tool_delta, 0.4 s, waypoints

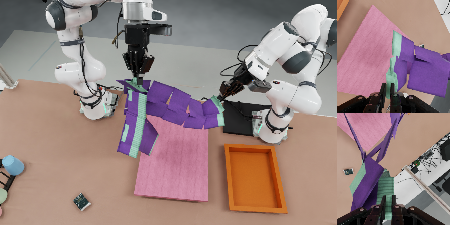R -98 617 557, -2 81 -59, 69 -42 -59, 13. L 211 826 651, -55 82 -18, -72 -57 -40, 11. Camera 1334, 0 82 57, 100 0 0

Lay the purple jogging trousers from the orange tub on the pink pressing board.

R500500500500500500487 L500500500500500500540
